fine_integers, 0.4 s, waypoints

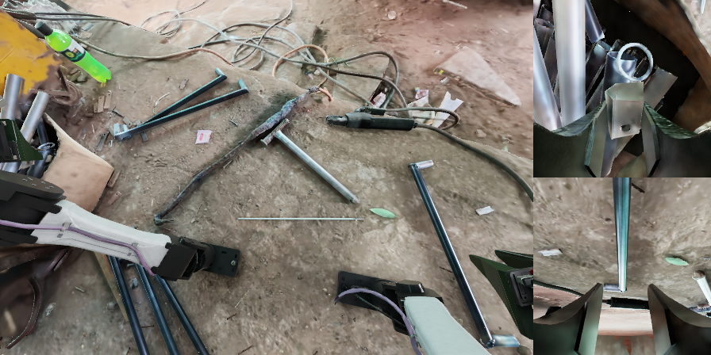R 117 -380 118, 19 8 -98, -34 94 1, 46. L 181 728 159, 39 32 -87, 25 -94 -23, 33. Camera 94 6 551, 28 16 -95, 17 -98 -11
11679,-38046,11817,-5054,28998,682,4624,18095,72832,15876,-27693,-2874,-6235,3252

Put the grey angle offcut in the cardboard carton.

11684,-38040,11822,-5065,28995,692,4556,18074,73030,14604,-27824,-3041,-6157,0
